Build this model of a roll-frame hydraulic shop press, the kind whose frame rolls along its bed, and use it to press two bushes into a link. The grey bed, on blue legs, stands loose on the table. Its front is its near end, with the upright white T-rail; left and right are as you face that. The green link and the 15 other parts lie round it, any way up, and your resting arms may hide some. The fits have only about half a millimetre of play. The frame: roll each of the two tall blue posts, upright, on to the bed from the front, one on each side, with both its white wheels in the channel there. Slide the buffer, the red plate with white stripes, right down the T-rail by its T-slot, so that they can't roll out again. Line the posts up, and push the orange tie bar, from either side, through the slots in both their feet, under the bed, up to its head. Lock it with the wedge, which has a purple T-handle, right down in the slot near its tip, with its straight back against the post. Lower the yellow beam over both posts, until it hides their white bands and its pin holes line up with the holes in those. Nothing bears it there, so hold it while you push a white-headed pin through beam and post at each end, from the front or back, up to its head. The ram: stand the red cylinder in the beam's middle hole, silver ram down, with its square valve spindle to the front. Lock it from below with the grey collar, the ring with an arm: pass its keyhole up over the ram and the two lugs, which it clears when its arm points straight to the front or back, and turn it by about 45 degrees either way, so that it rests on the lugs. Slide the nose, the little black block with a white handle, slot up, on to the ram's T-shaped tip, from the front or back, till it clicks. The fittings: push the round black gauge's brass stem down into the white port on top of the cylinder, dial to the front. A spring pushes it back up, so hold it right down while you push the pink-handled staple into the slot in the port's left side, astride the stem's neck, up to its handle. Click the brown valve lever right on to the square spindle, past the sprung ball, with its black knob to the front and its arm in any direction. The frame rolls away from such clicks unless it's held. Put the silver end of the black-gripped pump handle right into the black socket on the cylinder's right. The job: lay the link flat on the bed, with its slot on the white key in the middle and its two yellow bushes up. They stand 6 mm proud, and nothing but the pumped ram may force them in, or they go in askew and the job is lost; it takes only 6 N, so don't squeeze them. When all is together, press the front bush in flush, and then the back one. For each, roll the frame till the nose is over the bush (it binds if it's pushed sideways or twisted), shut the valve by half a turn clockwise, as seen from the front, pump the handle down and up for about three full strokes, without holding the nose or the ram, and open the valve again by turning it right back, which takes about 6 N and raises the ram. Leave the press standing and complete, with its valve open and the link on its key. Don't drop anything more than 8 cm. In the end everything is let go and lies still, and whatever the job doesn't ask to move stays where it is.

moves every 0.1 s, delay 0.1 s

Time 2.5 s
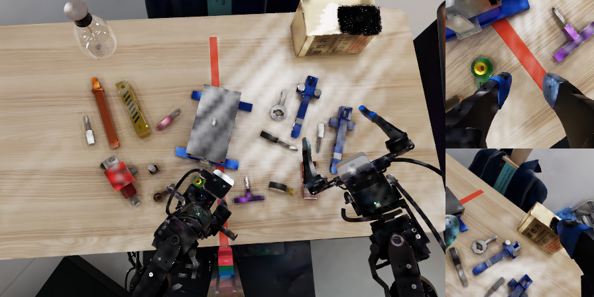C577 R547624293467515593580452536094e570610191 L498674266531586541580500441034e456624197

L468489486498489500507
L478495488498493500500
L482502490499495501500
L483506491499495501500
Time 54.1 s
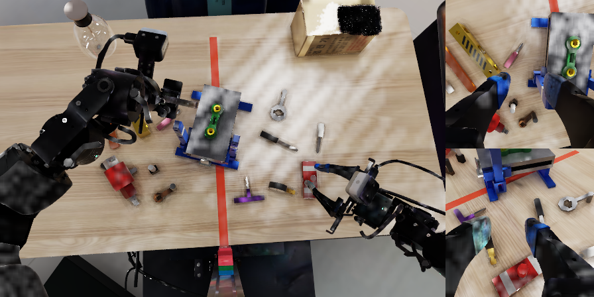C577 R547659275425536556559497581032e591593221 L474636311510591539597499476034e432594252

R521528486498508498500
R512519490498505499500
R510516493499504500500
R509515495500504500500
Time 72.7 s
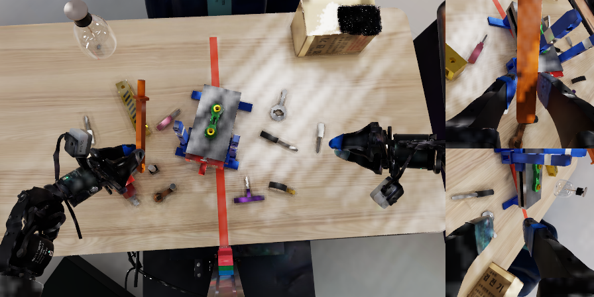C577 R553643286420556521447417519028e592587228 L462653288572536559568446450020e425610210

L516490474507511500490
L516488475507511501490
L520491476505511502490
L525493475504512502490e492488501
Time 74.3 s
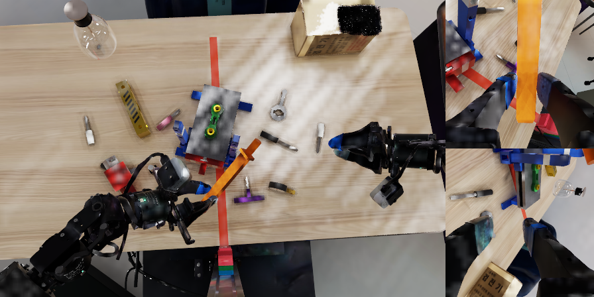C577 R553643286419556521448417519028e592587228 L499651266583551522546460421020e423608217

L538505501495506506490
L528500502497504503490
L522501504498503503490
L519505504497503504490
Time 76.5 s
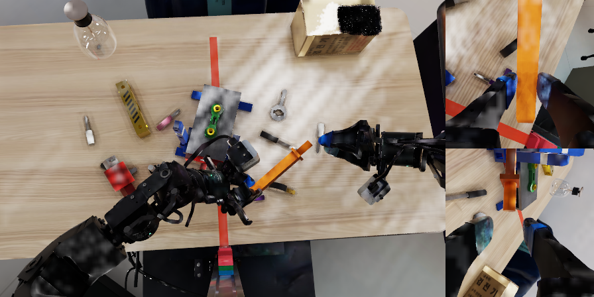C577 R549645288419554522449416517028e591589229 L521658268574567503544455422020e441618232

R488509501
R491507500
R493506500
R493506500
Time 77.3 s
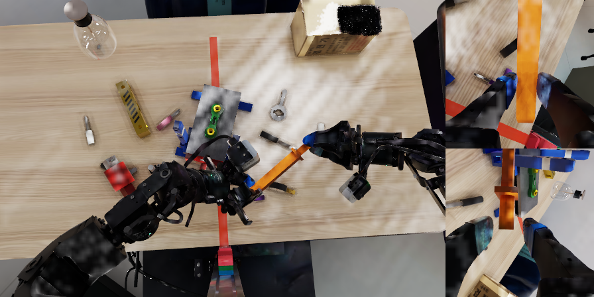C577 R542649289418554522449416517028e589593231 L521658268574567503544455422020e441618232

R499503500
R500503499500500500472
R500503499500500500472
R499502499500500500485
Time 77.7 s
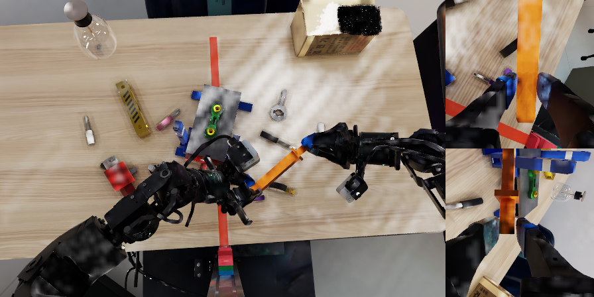C577 R542649289419554522449416517015e589593231 L521658268574567503544455422020e441618232

R498501499500500500488
R499501499500500500488
R500502499500500500488
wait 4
L501500500500500500514
L501500500501500500512
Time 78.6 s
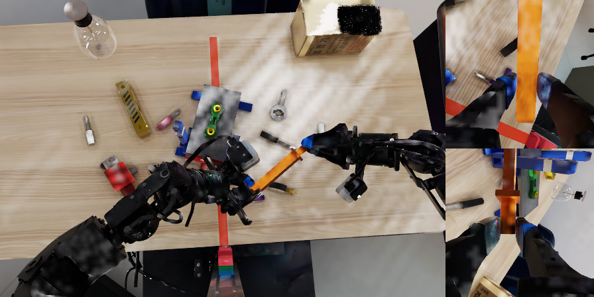C577 R542650288418554522449416517014e589593231 L520658268574568503544455422021e441618232

L501500500500500500510
R501499501
R501499501
R501499501
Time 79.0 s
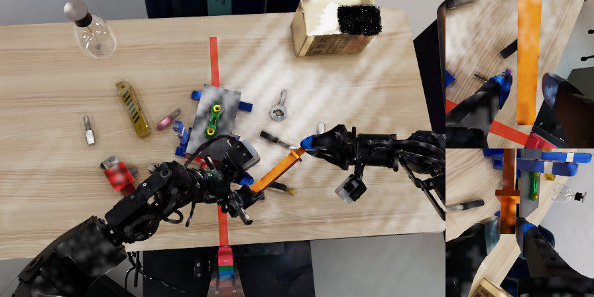C577 R541650288418554521449416517014e589593231 L521658269574567504544455422031e441618232

L491493500
L483485500
L477481502
L475481503
R514500496494506500490 L483489503
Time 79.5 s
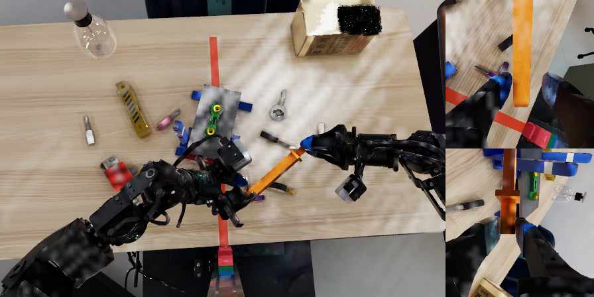C577 R541650288418554521449416517014e589593231 L516652267574567502543454422031e437616231

R528500491487511501490 L492497503
R534505489484513500490 L498500501
R531509491485513500490 L498500501
R525512493485513501490 L498500501
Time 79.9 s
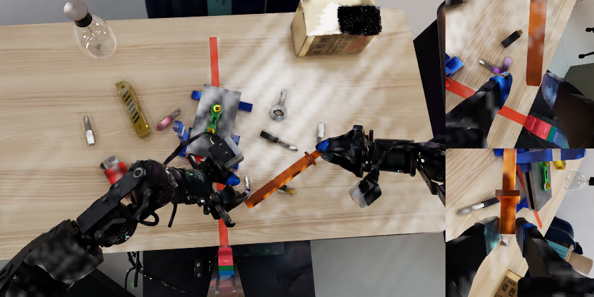C577 R550651286421557524453420537014e590591229 L513650268574567503544455422031e435615230

R522514494485513501490 L498501501
R518516495485513501490
R515518495485513501490
R510520496485513502490
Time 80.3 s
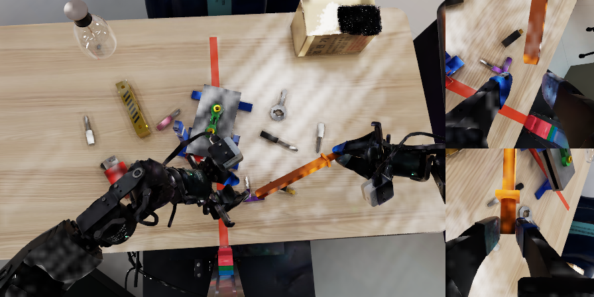C577 R559656285426562526463429560014e590591229 L513650268574567503544455422031e434615230

R508520496485513502490
R505521496485513502490
R504521496485513502490
R502522496484513502490
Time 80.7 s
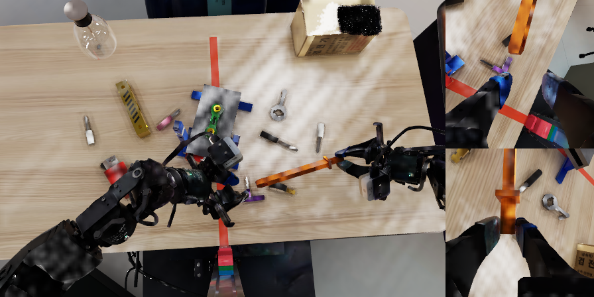C577 R562663283429566526477444579014e589594230 L513650268574567503544455422031e434615230

R501521496485513501490
R499520496485512501490
R498520495485512502490
R497520495485513502490
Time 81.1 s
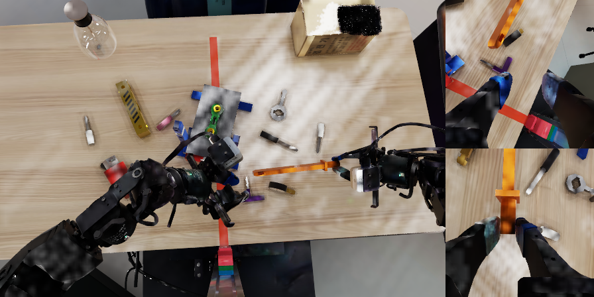C577 R563671282433571524493462592014e586598231 L513650268574567503544455422031e434615230

R495519495485513501490
R494517494485513501490
R493516494486513502490
R493514494487512502490
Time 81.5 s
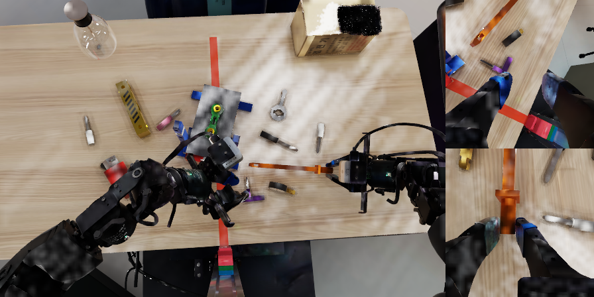C577 R561678279437575520510483598014e584602232 L513650268574567503544455422031e434615230

R493512493488510502490
R495507496493506501490
R494504499496504501490
R492502500498503501490
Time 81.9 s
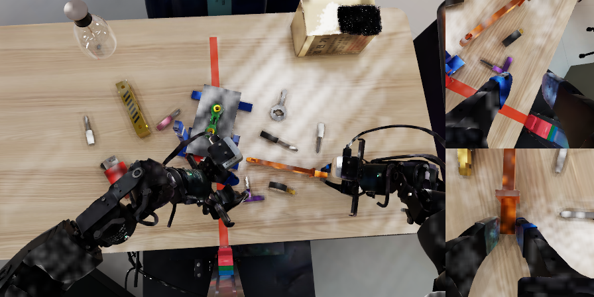C577 R560682277439578517523497597014e582604232 L513650268574567503544455422031e434615230

R491501500498501501490e502496504
R491500500e502495505
R493500501
R495499504
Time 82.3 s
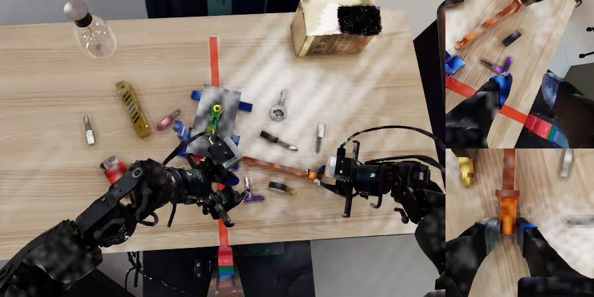C577 R556683276439578515524500597014e582604233 L513650268574567503544455422031e434615230

R496498504
R497499502
R498499502
R499499502
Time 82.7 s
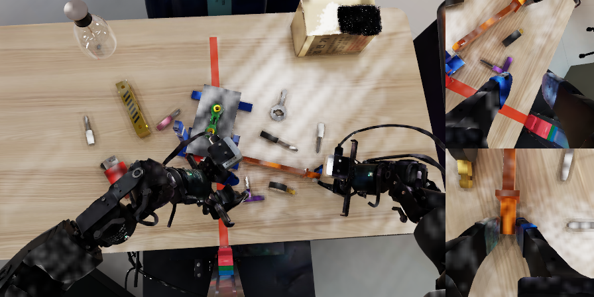C577 R556683277439578515524500597014e582603233 L513650268574567503544455422031e434615230

R500499502
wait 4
R503500499501501500490
R507500498
R507500498
R502500499
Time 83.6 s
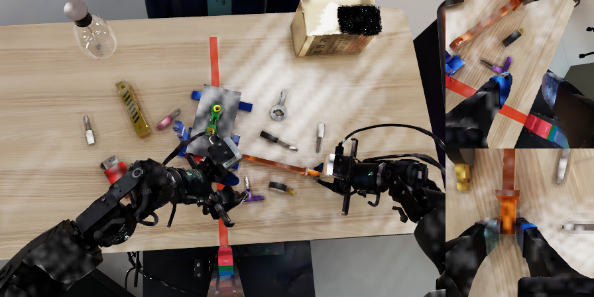C577 R556683278438577517524498597014e582603233 L513650268574567503544455422031e434615230

R497500500
R497500500
R495499500e502495504
R494499500e502495504
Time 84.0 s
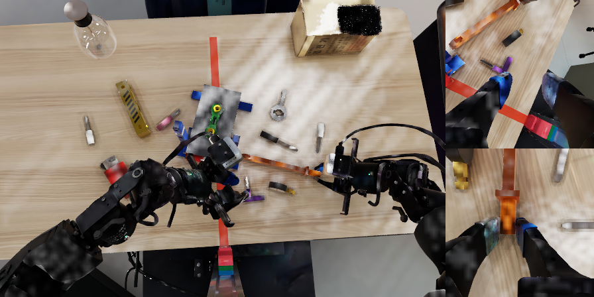C577 R556683278439577518526498597014e582603233 L513650268574567503544455422031e434615230

R496500498
hold
hold
hold
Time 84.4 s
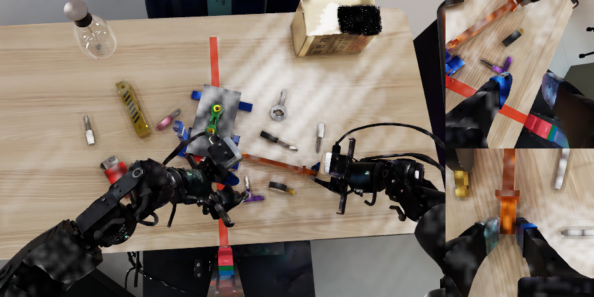C577 R554682278439577517525498597014e582602234 L513650268574567503544455422031e434615230

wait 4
R503500500
R505500499500499499490
R501500500
R497500501
R495500501
R494500501500500502490
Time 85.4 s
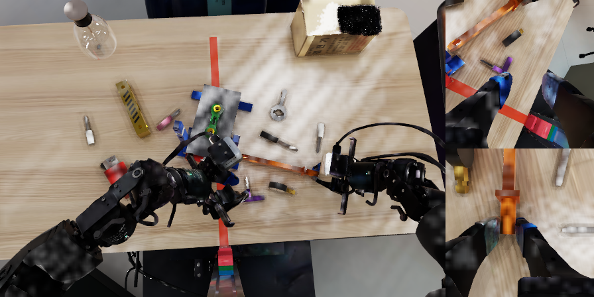C577 R554683278440578517524498597014e583602234 L513650268574567503544455422031e434615230

R494500500
R493500501
R492500501
R491501501
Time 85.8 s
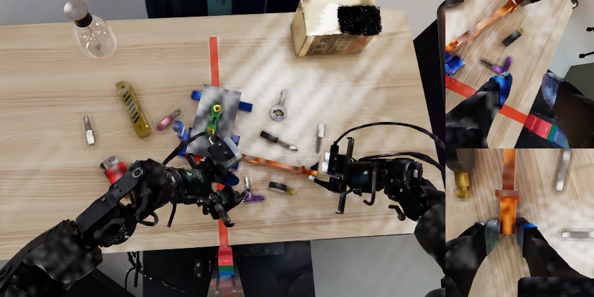C577 R553683278440578517524498597014e582602234 L513650268574567503544455422031e434615230

R489500502
R489500502
R490500501
R490501501
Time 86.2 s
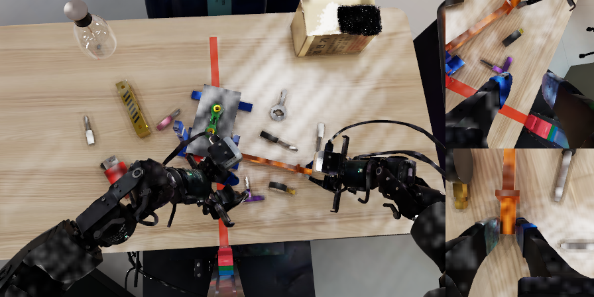C577 R550682279439578517524498597014e582602235 L513650268574567503544455422031e434615230

R490501501
R490501501
R491501501
R491501501
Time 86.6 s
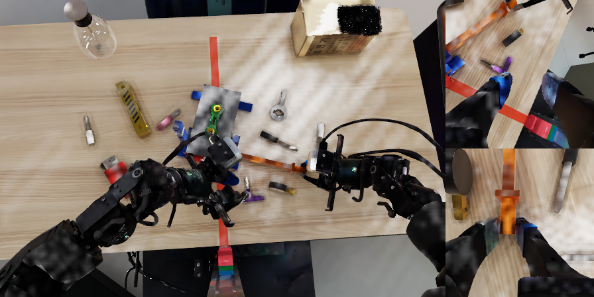C577 R548682280439578517524498597014e582603235 L513650268574567503544455422031e434615230

R490501501
R488500501
R489500501
R488500502e499499505
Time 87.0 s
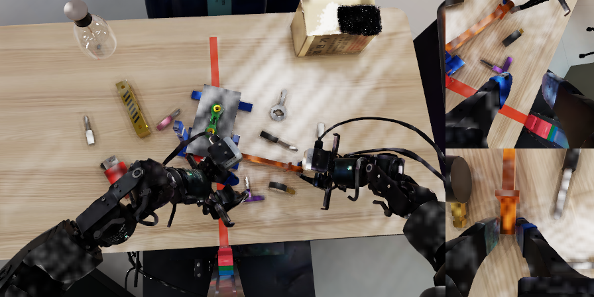C577 R546683281440578517524498597014e581603235 L513650268574567503544455422031e434615230

R488500502e498499505
R489500502
R489499503
R489499502
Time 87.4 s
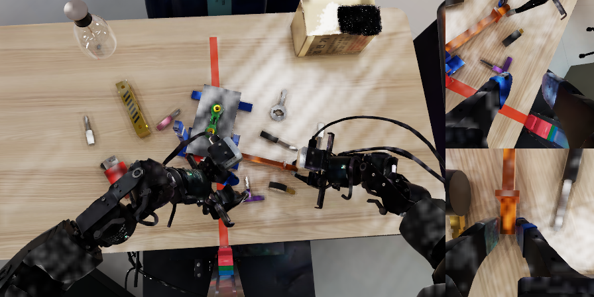C577 R542683281440578517525498597014e581603236 L513650268574567503544455422031e434615230

R489499503
R489499502
R489500502
R489500502
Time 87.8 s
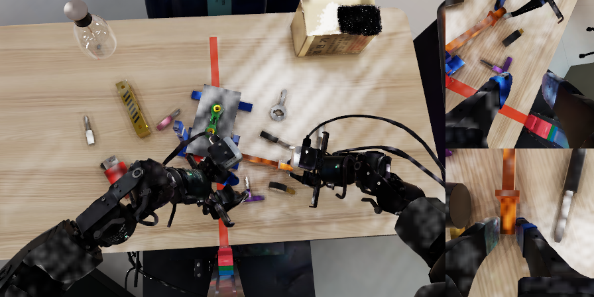C577 R540683282439578517525498597014e580604237 L513650268574567503544455422031e434615230

R489500502
R490500502
R490500502
R490500502
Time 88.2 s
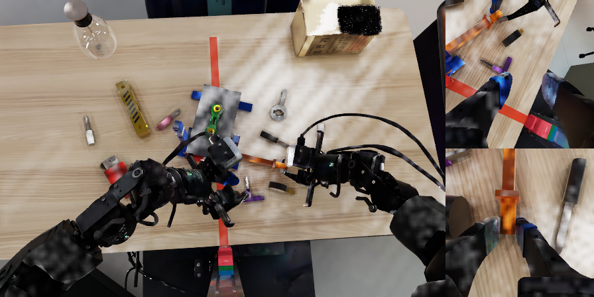C577 R537683283439578517525498597014e579605237 L513650268574567503544455422031e434615230

R490500502
R490500502
R490500502
R490500502
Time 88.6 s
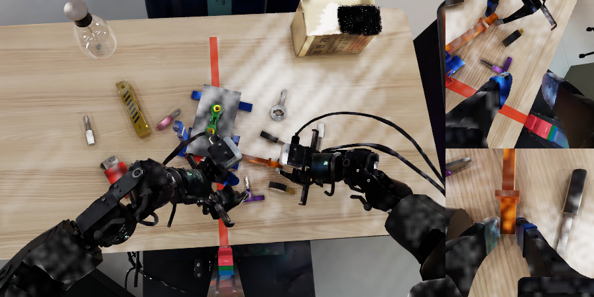C577 R534683283439578517525498597014e578606238 L513650268574567503544455422031e434615230

R490500502
R489500502
R490500501
R490499502
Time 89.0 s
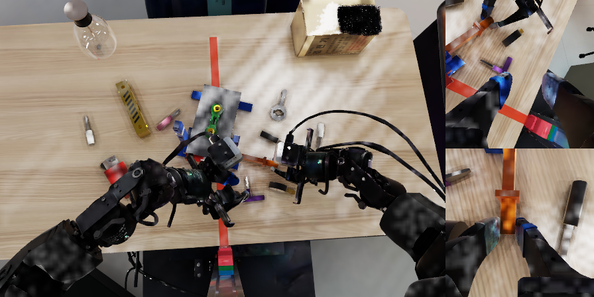C577 R531683284439578517524498597014e577606238 L513650268574567503544455422031e434615230

R490500502
R490500502
R491500501
R492499502
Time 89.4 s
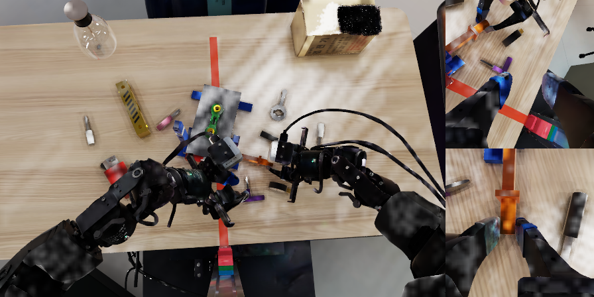C577 R528683285439578517524498597014e576607239 L513650268574567503544455422031e434615230

R492499503
R491499504
R491499504
R493498503
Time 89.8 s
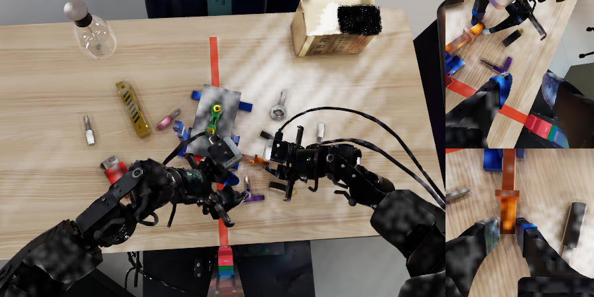C577 R526683285439578517524498597014e575608240 L513650268574567503544455422031e434615230

R493498503
R492499504
R490499504
R490499503
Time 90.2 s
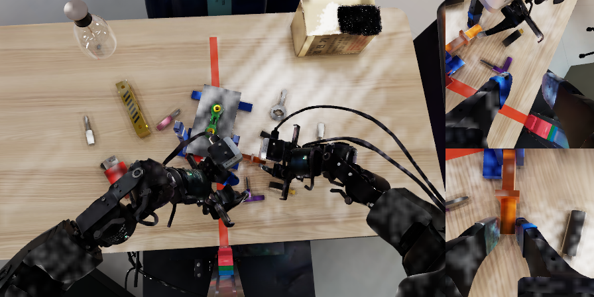C577 R524683286440578516524498597014e574608240 L513650268574567503544455422031e434615230

R490499503
R490499503
R489499504
R490499503
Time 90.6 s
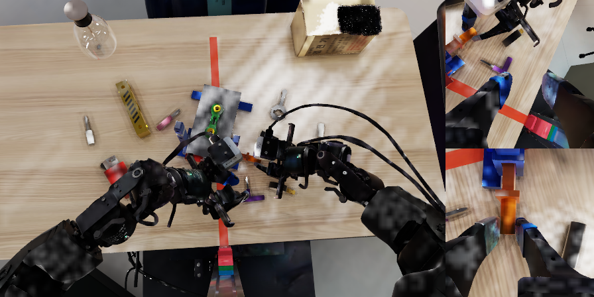C577 R521683287440578516524498597014e572609241 L513650268574567503544455422031e434615230

R489498503
R490498503
R490499503
R490499503
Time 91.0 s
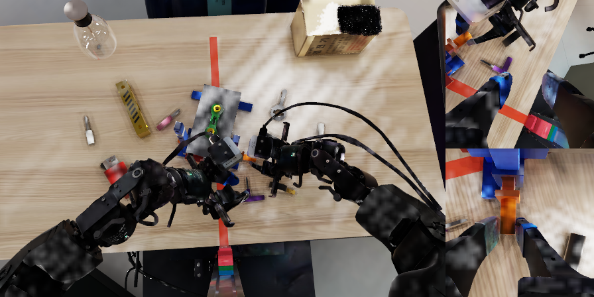C577 R518683287440578516524498597014e571609242 L513650268574567503544455422031e434615230

R490499503501501500490
R489499503
R493500503
R500500500500500500490
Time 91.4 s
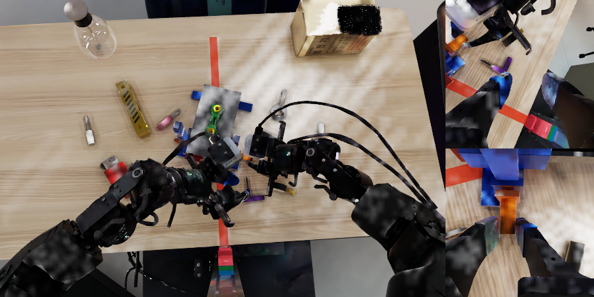C577 R516683288440578517524498597014e570610242 L513650268574567503544455422031e434615230

R500500500
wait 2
R500500500500500500515
R500500500500500500515
R499500500500500500513
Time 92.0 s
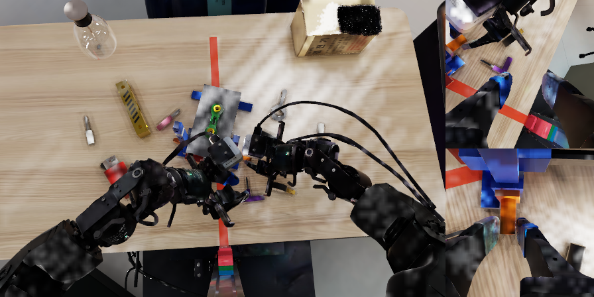C577 R516683288440578517524498597021e570610242 L513650268574567503544455422031e434615230

hold
hold
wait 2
R509489497 L485499500
R517478495 L470500501
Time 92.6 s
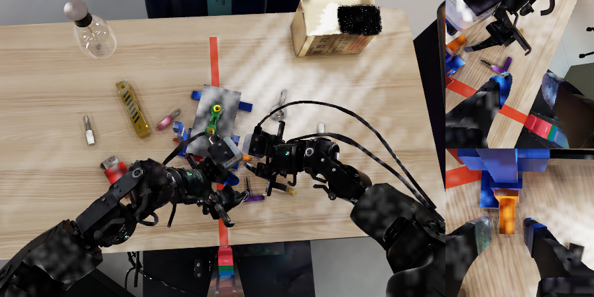C577 R516682288440578517524498597028e571610242 L512650268574567502543455422031e434614230

R518481496 L471502503
R508484484499495497500 L470503501
R497482472497490496500 L467500499
R494484476498491497500 L471502501
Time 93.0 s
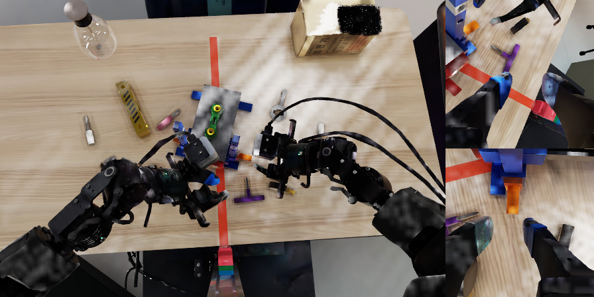C577 R521674285442580514521498598028e577605239 L501650268574567503543455421031e427610227

R494493475499490496500e508490500 L471503500
R493499471498488495500e506492501 L472501499
R493500471498488495500 L470502501
R495503480499491496500 L483502501
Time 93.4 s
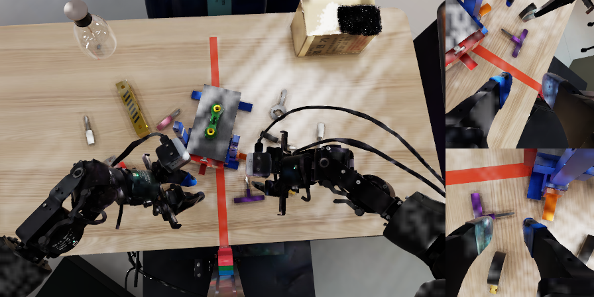C577 R518671275445583505507499600028e580602238 L491650268574567503543456421031e422605223

R497506483499493497500 L494502500e499501495
R497507485499494497500 Le501503496
R496506486499494498500
R496506488499495499500
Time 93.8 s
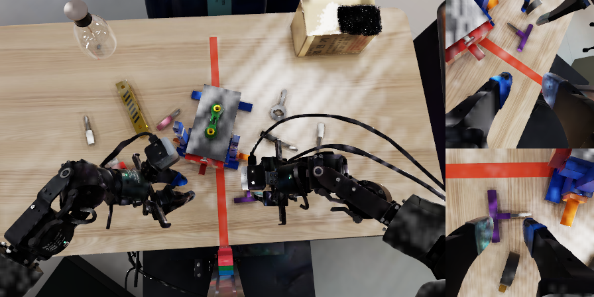C577 R518673269449586500497499600028e580602238 L488650268574567503544456422031e420604222

R497505489499496499500
R497504489499496499500
R496504489499496499500
R497505489499496499500
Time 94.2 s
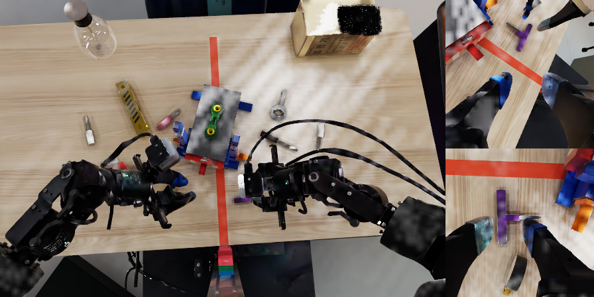C577 R517674267450587498493499600028e580603238 L488650268574567503544455422031e421604222

R497504492
R498502494
R498501496
R499501496
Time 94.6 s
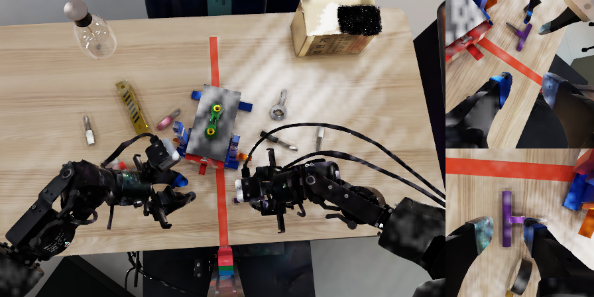C577 R517675265451587496491499600028e580603238 L488650268574567503544455422031e421604222

R499501497
R499501497
R499500497
R500500498
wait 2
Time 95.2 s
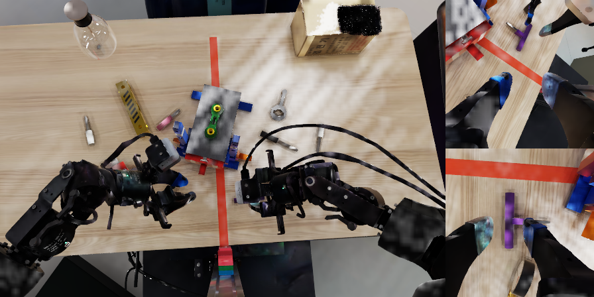C577 R517675264451587496490499600028e579604238 L488650268574567503544455422031e421604222

hold
R496510499499501500500
R492517499
R491517498
R492514499
R494512500500501499500
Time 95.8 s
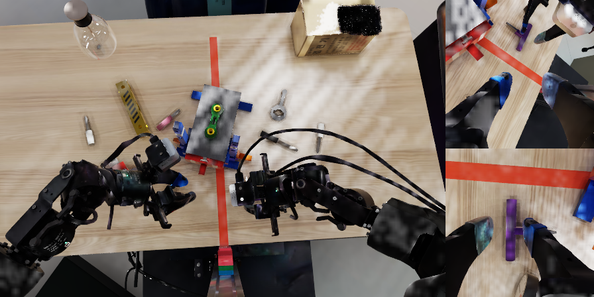C577 R514680263451587495490500599028e577606239 L488650268574567503544455422031e421604222

R494510500e491510496
R495507500e493509496
R496506500
R497506501
